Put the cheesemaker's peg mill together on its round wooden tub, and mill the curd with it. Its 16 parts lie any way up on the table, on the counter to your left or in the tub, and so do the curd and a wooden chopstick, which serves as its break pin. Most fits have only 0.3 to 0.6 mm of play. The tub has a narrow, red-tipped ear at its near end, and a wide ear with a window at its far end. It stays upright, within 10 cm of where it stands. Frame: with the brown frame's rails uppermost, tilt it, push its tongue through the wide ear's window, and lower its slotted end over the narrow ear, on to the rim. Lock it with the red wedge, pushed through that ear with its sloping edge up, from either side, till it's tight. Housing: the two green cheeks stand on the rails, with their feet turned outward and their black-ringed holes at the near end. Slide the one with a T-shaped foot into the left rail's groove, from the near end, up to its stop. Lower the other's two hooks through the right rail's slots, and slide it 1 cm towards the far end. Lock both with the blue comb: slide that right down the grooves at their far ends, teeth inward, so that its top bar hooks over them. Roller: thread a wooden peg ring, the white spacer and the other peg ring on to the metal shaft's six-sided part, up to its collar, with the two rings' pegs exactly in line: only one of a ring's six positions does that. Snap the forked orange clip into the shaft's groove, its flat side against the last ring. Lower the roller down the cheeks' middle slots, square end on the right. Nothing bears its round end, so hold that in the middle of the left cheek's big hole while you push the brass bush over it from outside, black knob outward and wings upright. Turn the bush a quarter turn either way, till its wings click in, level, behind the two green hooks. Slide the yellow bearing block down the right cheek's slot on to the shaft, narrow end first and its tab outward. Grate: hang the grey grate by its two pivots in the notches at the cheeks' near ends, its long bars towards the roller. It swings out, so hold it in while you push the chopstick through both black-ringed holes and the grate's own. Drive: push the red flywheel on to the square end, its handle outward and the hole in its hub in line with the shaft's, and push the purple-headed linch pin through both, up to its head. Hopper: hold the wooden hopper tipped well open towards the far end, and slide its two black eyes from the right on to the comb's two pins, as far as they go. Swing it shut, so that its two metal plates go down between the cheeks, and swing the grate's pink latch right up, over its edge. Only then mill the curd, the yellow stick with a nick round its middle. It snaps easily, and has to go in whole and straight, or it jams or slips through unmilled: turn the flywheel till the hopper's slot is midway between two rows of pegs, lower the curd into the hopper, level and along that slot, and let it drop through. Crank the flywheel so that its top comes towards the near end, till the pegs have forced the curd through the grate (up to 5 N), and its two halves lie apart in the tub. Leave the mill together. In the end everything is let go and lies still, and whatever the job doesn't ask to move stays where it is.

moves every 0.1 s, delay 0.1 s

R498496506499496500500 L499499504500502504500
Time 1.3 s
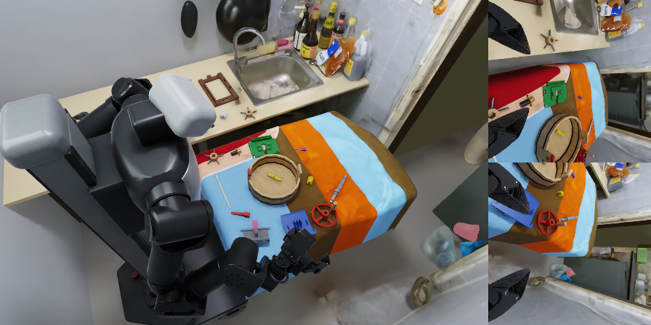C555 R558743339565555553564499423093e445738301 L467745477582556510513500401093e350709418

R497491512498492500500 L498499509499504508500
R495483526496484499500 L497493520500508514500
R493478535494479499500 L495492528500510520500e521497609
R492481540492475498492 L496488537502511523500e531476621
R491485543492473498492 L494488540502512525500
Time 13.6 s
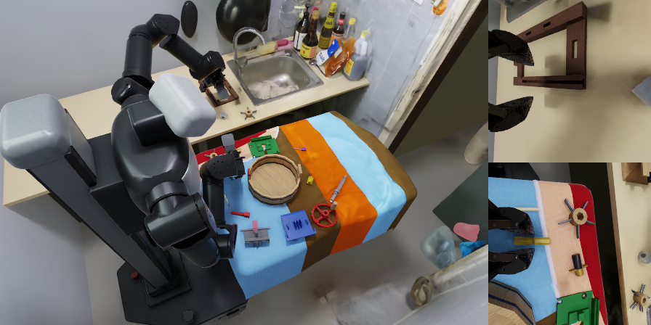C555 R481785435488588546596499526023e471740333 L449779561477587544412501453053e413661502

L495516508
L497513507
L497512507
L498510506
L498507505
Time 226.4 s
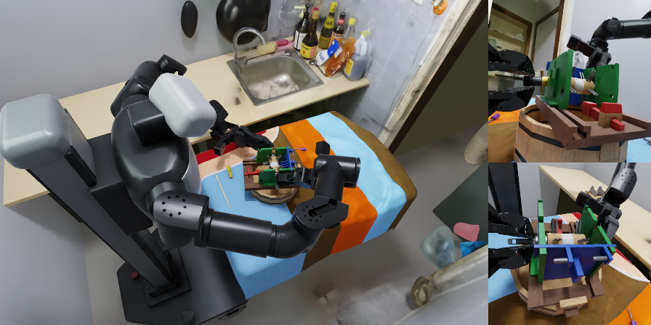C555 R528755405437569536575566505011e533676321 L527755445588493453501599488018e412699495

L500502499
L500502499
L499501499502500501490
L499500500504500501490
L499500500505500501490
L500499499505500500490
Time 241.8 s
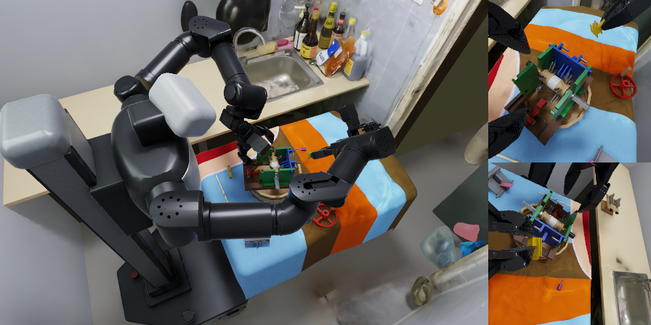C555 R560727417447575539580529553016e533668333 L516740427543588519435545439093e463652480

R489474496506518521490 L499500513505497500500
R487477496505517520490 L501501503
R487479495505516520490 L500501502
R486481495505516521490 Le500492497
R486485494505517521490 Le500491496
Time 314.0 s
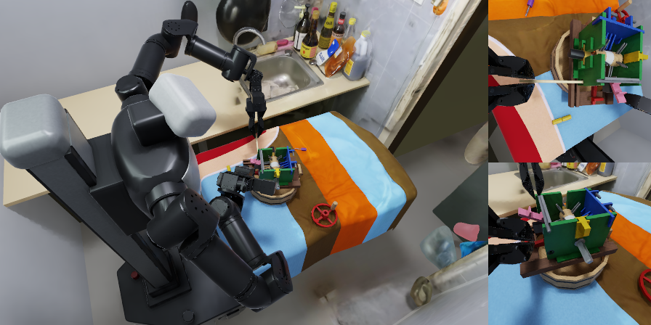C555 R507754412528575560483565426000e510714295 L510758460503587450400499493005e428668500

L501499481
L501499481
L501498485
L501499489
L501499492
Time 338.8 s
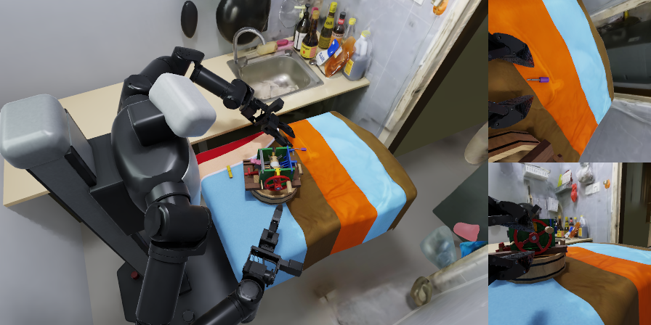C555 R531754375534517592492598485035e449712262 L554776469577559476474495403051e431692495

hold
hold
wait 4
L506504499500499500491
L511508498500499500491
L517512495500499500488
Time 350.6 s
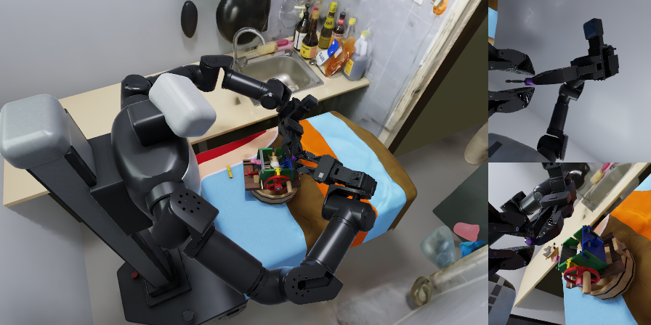C555 R539712401441548565457550425013e524691294 L538712400496490401419442509020e462690479

hold
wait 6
L500501507
L501502513
L502504522
L502504526
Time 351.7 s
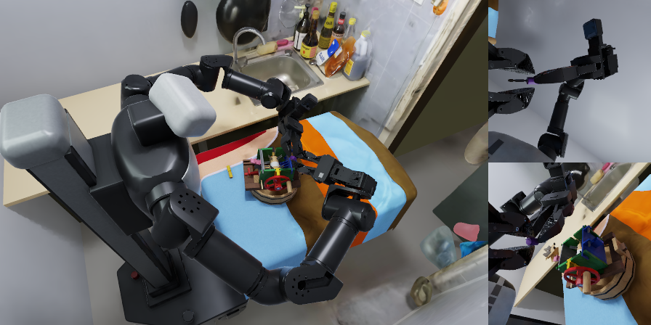C555 R539712401441548565457550425013e524691293 L538712402496489401419442510023e462689479

Re503490498 L493509524508502501500
Re503488498 L484513520516504502500
R499503497497503499490 L475513513522507503529
R496504496495506499490 L470514507526508504529
R490507492491511497490 L468513504526509504540
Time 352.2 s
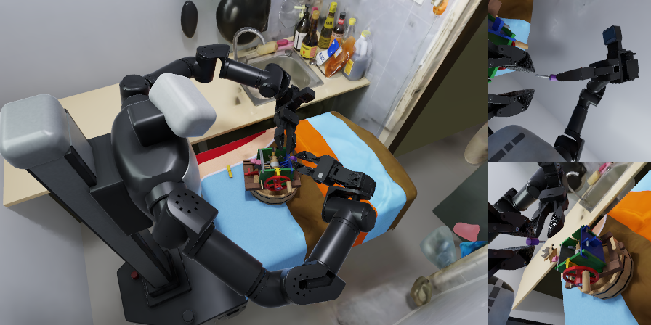C555 R539713400444549566455549425013e523687290 L531718411489513401422438501036e460681483

R486510491487516496490 L468513504526509503536
R482512490485518495490 L470514504526508503540
R480513492485519494490 L470513504525508503528
R480513494486520492490e488476480 L469514505525509503516
R480513496486520492490e495480491 L468514504526509504506
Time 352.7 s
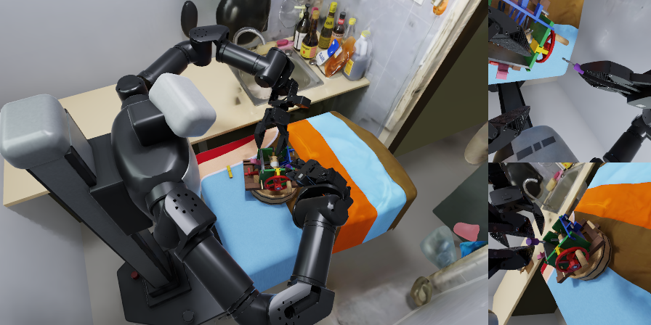C555 R535720397472569567433535435013e517677276 L516726413474554420425437482089e459665486

R480513497488518492490 L470513503525509504500
R481511499490517492490 L472512504523508503500
R481511501491518493490 L480510504517506502500
R482510503492518492490 L486506503512505502500
R483509505493517492490 L493504502506502501500
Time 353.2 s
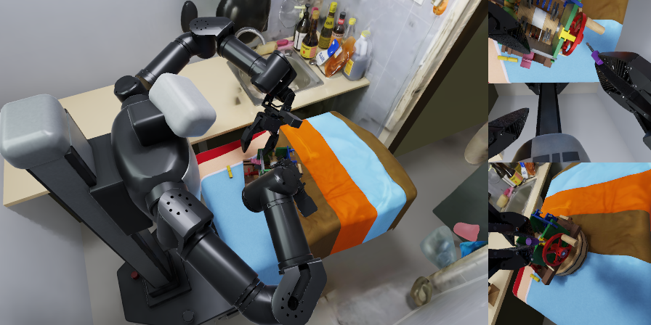C555 R529728394507584554415534459013e521673281 L503732415462577449425442469093e463654481

R483509507494518492490e529492571 L498502501
R487511505492522492490e523457564 L500501502
R487515500489527490490e520440568
R490517496487530489490e516442568
R500519490485533488490e511450567
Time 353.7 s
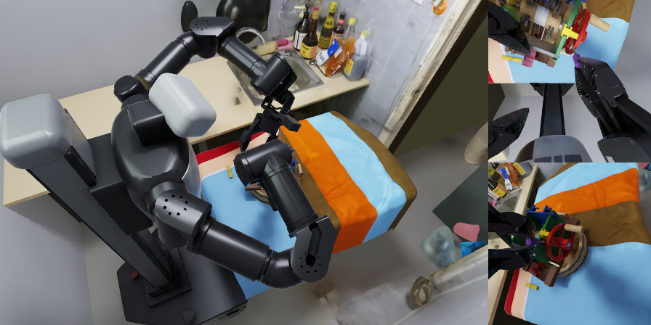C555 R520733400521584549411537473013e531671302 L502732415461579452424443468093e464653480

R511521483485529488490e507465553
R519523479487522490490e503480536
R514516484491512494490e501491518
R504507493496503498490
R499504496
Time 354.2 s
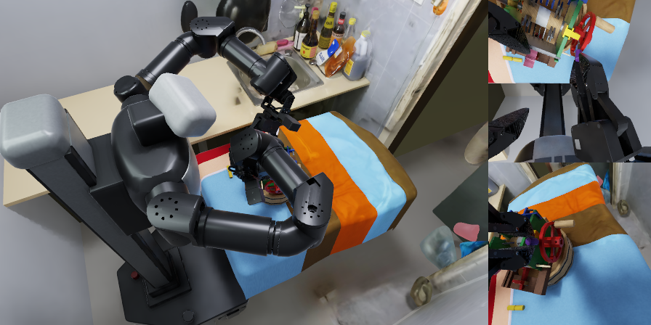C555 R522739398541586531411545494013e533661318 L502732415461579452425443468093e464653480

R499503496
R499503496
R499502497
R499502497
R499502497
R499502497
R499502497
R499502498
R499502498
R499502498
R499502498
R499502498
R499502498
R497498499
R496495499
R494490499
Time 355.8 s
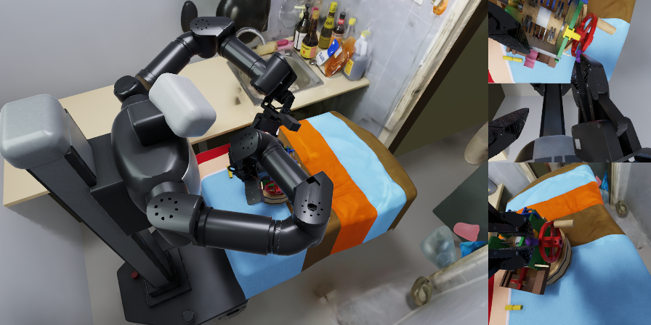C555 R522739397541586530411545494013e533661318 L502732415461579452425443468093e464653480

R493487500
R492484500
R491482500
R494485496
R497488494501499501490
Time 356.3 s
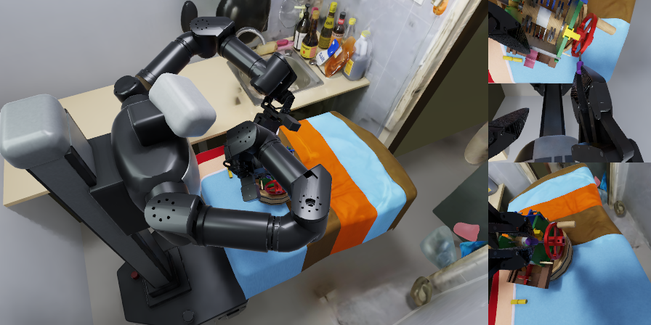C555 R518733396541587528411544493014e533656318 L502732415461579452425443468093e464653480

R500492491502500502490
R502495489502501502490
R504503492
R505509497
R505514501
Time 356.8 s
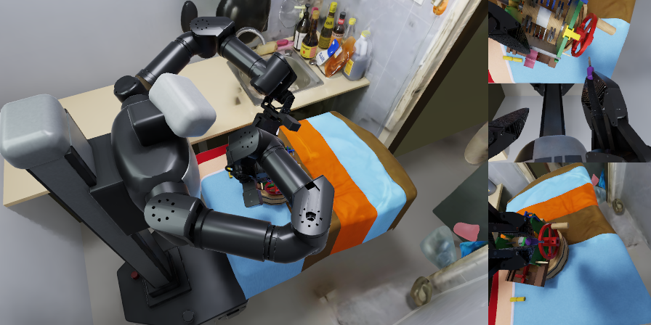C555 R520732391539587529409542494013e532656312 L502732415461579452425443468093e464653480

R506516503
R506514503
R504512502
R504510503
R504510503
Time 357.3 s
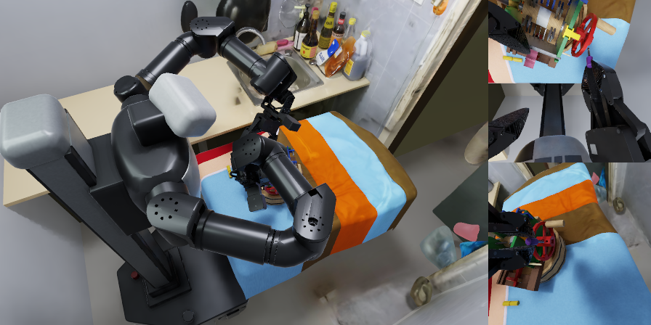C555 R522739391539587529409542494013e533661311 L502732415461579452425443468093e464653480

R502505503
R500501502
R500499502
R500499502
R500499502
R500499502
R500499502
R500499502
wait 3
R501500503499502500490
R502502504497505499490
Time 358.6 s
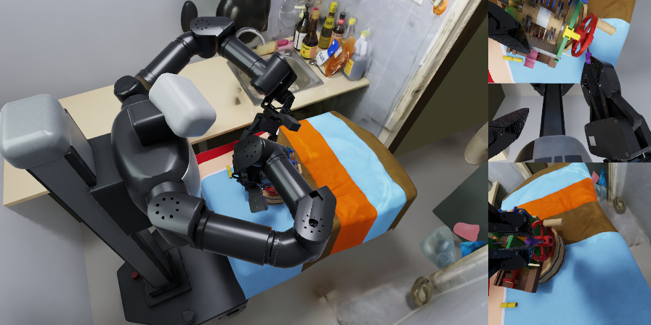C555 R523741392538588529409542494013e533663311 L502732415461579452425443468093e464653480

R502502503497504499490
hold
hold
hold
hold
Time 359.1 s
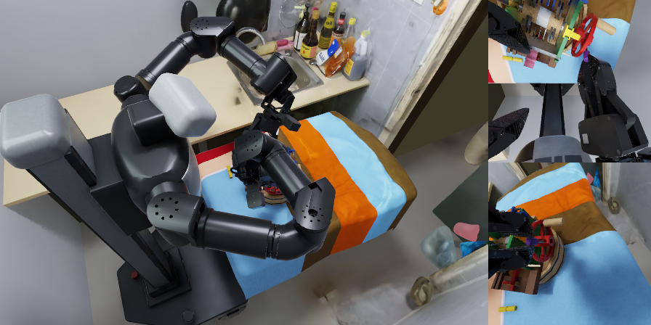C555 R523741393540588525409542497013e533662315 L502732415461579452425443468093e464653480

R501499499500501499490
R502500498500501498490
hold
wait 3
R500501500
R500502501
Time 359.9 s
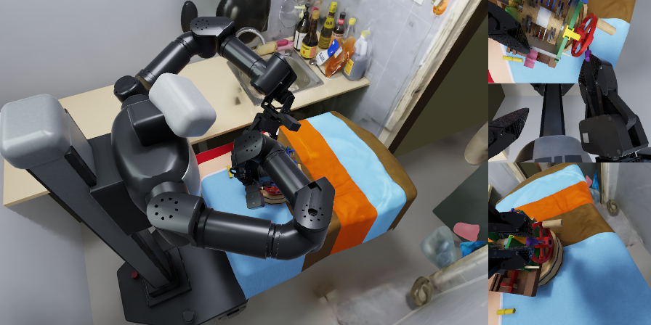C555 R524741392542587525410544498013e533662315 L502732415461579452425443468093e464653480

R500503501
R500504500
R501505500
R501505499
R501503499
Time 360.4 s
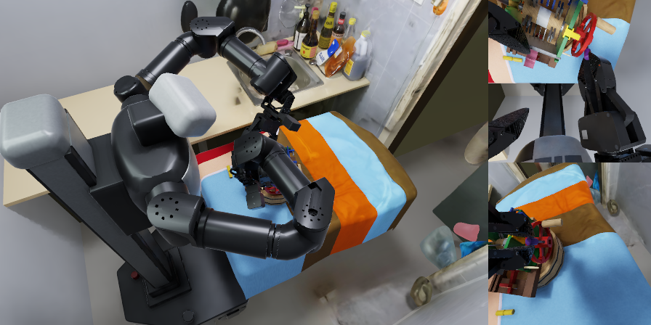C555 R524742393542587525410544498013e533663316 L502732415461579452425443468093e464653480

hold
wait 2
R500501501
R500501502
R500501504
R500501505
